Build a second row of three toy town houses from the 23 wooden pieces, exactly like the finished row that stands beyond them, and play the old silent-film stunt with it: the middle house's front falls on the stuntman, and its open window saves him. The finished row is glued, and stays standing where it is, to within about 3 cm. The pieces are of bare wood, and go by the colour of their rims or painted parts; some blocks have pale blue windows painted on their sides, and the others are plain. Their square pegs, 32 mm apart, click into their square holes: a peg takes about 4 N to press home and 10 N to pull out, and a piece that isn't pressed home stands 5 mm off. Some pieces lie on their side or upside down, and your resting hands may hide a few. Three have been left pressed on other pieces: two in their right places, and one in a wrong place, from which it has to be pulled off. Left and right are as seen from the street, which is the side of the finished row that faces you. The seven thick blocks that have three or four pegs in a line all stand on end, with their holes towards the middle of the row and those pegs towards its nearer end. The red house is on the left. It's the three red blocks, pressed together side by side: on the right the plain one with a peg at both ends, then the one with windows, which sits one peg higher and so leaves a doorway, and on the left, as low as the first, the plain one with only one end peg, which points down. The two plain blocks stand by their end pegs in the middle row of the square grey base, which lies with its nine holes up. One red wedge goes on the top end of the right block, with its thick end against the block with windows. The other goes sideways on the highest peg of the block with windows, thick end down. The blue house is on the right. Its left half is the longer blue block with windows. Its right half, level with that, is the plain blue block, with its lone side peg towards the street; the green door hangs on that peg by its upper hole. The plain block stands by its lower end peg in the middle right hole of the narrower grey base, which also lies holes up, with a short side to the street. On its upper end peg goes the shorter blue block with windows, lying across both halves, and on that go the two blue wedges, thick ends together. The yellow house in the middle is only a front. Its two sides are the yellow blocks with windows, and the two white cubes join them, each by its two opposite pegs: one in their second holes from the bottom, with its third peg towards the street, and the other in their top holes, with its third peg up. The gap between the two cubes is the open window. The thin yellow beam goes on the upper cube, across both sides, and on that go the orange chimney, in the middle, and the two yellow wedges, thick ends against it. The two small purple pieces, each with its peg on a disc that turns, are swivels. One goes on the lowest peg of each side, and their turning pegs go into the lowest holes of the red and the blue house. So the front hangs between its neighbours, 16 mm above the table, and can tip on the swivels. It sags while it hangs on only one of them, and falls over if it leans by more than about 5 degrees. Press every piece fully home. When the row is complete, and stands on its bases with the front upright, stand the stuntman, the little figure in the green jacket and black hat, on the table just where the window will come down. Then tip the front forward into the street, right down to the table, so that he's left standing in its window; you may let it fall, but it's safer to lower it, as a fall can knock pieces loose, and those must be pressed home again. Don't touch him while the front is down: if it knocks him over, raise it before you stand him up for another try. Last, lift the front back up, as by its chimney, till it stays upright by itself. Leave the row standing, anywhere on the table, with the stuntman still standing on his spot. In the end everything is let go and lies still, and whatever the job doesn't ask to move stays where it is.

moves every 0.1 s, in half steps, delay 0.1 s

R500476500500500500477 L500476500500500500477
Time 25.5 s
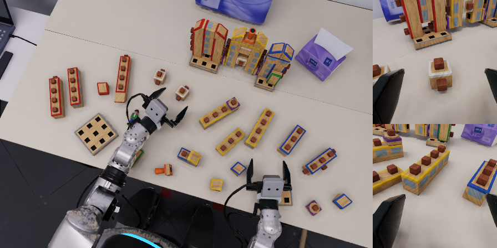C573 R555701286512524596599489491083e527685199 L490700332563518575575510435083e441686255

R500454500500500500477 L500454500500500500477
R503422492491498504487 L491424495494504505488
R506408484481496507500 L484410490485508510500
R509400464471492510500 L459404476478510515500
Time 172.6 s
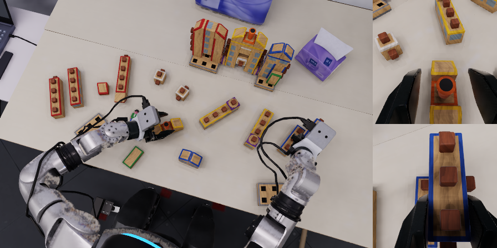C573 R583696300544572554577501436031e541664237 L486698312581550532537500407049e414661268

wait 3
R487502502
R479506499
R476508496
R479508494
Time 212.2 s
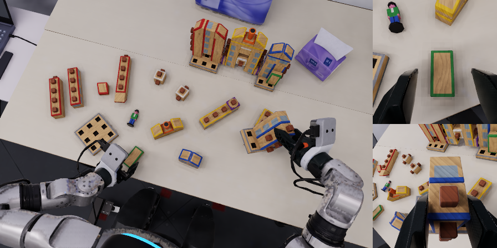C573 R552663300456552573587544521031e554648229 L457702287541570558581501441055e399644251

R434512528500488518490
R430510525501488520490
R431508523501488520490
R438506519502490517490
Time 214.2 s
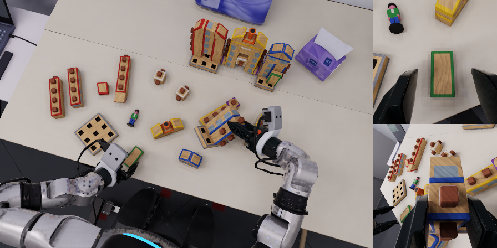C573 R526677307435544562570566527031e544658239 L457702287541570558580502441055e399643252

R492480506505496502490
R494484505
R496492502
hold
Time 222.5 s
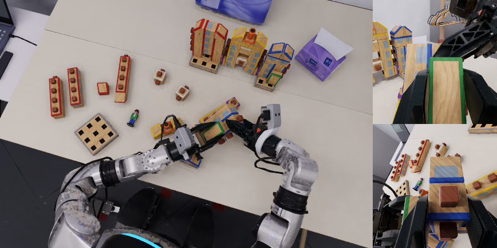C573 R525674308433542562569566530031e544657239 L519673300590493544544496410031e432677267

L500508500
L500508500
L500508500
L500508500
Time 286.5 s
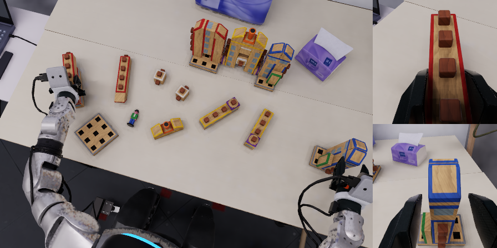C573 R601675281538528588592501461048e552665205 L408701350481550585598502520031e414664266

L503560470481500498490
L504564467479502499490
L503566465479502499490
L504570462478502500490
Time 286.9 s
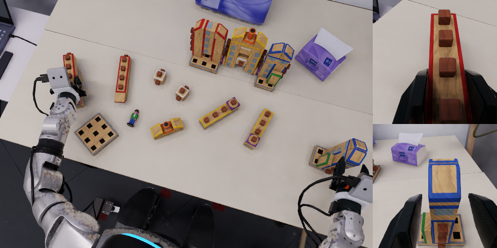C573 R601675281538528588592501461048e552665205 L408702350482550585598501521031e414665266

L500500500500500500490
L500500500
L502512495
L499512494
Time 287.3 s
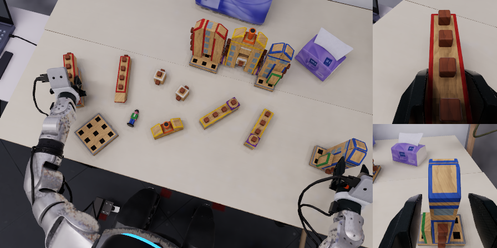C573 R601675281538528588592501461048e552665205 L408702350482549585598501520031e414665266

L499504494
L499496494
L501484493
L500472496
L522454500499504498490
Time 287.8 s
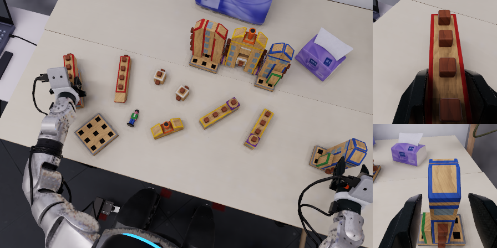C573 R601675281538528588592501461048e552665205 L408702349482552583598503520031e414664266

L546438507504508498490
L568436511508510498490
L578442513510510497490
L576450514510510497490
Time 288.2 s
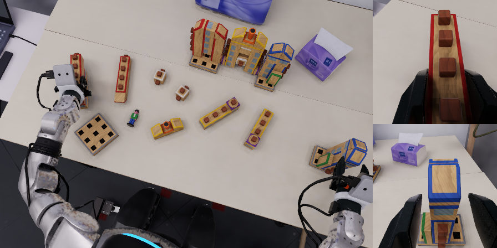C573 R601675281538528588592501461048e552665205 L416697348485555582599504515031e413663266

L578458513509510496490
L579460511507510496490
L577460511509508496490
L577460511508508498490
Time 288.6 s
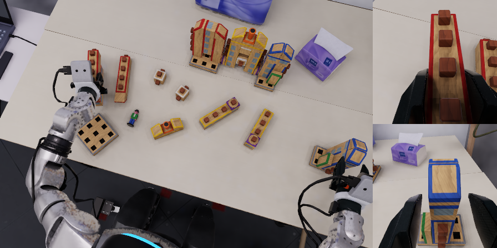C573 R601675281538528588592501461048e552665205 L429693349491555583600503509031e416664269

L579460511508508498490
L574460510507510496490
L569464509507508496490
L562466508507506496490
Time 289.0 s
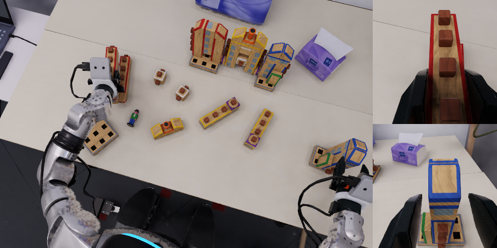C573 R601675281538528588592501461048e552665205 L443690350496554584600503503031e421665273

L555466509507506496490
L545466509507506496490
L537468508509504496490
L524474508508502494490
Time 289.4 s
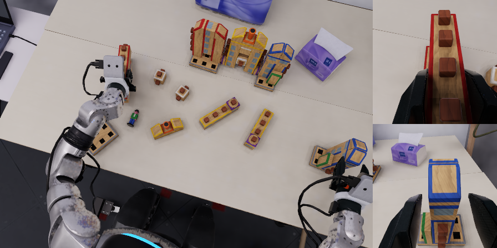C573 R601675281538528588592501461048e552665205 L451689350499554584600503499031e425665275

L520478508507502496490
L519478511509502496490
L520482513508502494490
L515482513509500496490
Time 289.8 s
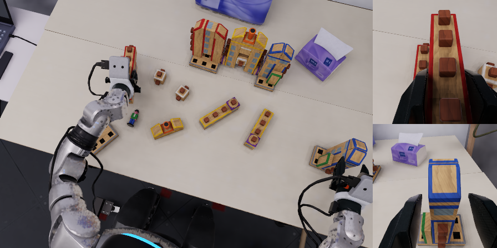C573 R601675281538528588592501461048e552665205 L455690349501555583600503496031e427666276

L516480514509500496490
L518480514509502496490
L512478514511500495490
L506474513511500495490
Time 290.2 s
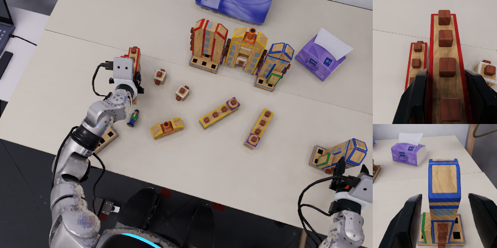C573 R601675281538528588592501461048e552665205 L457691350503555583600502495031e428666276

L503472512511498495490
L503472510509498496490
L501472511510498497490
L503474510509498496490
L503476510507500496490
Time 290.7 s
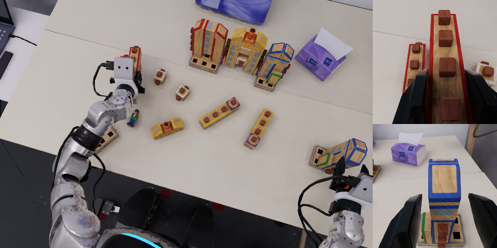C573 R601675281538528588592501461048e552665205 L458691350503554584600502495031e428666276

L502482508
L500488504
L499494503
hold
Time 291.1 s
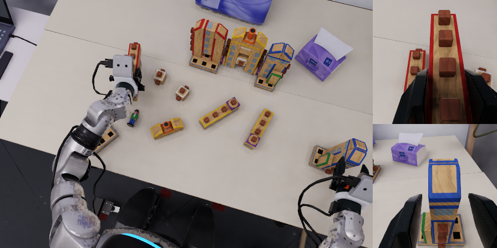C573 R601675281538528588592501461048e552665205 L458688351504552585600501495031e428666276

hold
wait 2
L481504503503498501490
L466506503
L458508505
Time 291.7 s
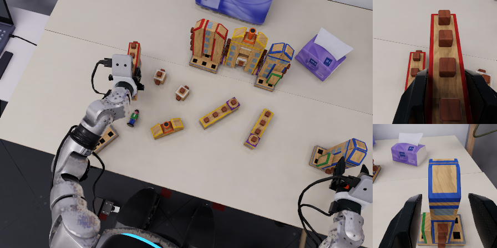C573 R601675281538528588592501461048e552665205 L456688351504551586600501495031e428665276

L467506505
L477506502502500499490
L477508502
L479508502
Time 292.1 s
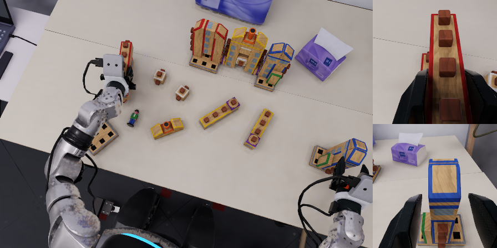C573 R601675281538528588592501461048e552665205 L451688352504550587600501495031e425665275

L479506502
L476510501501498502490
L476510501
L477508502
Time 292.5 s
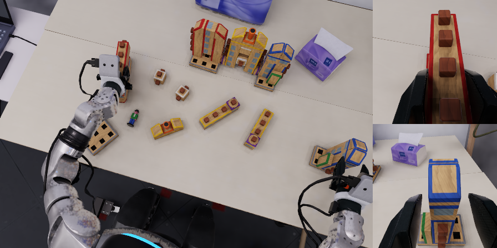C573 R601675281538528588592501461048e552665205 L449689353504549587600501495031e423665274

L483506502
L488506499
L490506498
L490506498
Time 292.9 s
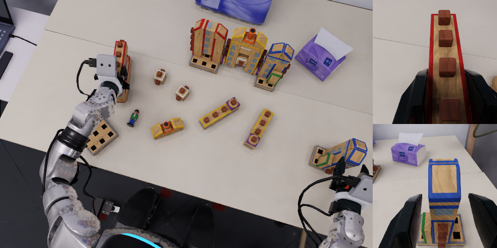C573 R601675281538528588592501461048e552665205 L447689353504549587600501495031e422664274

L493506499
L493506499
L495504498
L495504498
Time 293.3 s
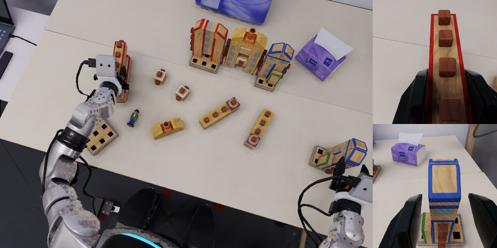C573 R601675281538528588592501461048e552665205 L447689353504549587600501495031e422664273

hold
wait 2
L500502500
L500504500
L500506500
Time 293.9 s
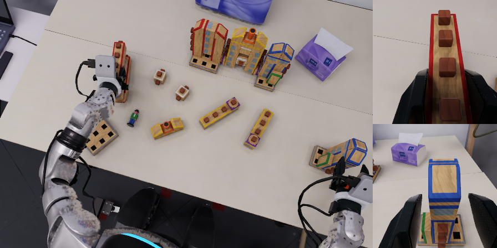C573 R601675281538528588592501461048e552665205 L446690353503549587600501496031e422665273

L502510499
L502512499
L504514498
L504514498
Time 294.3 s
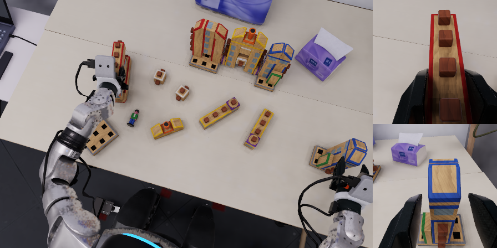C573 R601675281538528588592501461048e552665205 L446690353503549587600501496031e422665273

L503514496
L503516496
L505516496
L505514496
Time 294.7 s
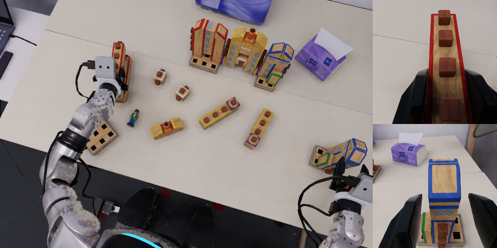C573 R601675281538528588592501461048e552665205 L446691353503548588600501496031e422665273

L505514496
L505514493
L504514494
L505514493
L505514493494502501490
L504514494
L504514494494502501490
L503508496496500502490
L501502497
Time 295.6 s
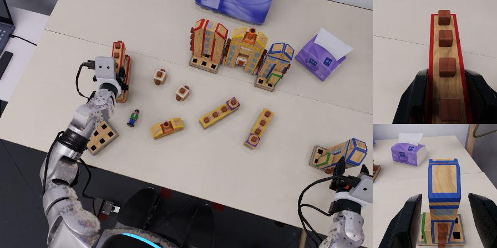C573 R601675281538528588592501461048e552665205 L446691353503547588600501497031e422666273

L499494498500500500490
L499494498
L502490499
L504488500499500498490
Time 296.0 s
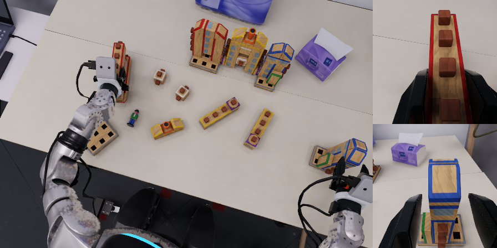C573 R601675281538528588592501461048e552665205 L446691353502548588600502496031e422665273

L504490500
L503490501
L501492502
L501494502
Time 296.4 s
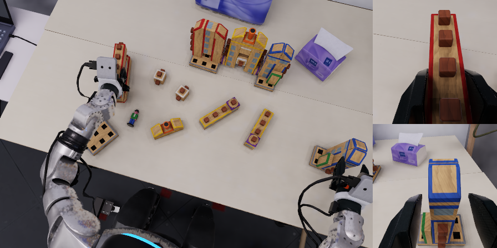C573 R601675281538528588592501461048e552665205 L446691352503549587600502496031e422665273

L502496504
L502500504
L499502503
L497500504
L497498504502500499490
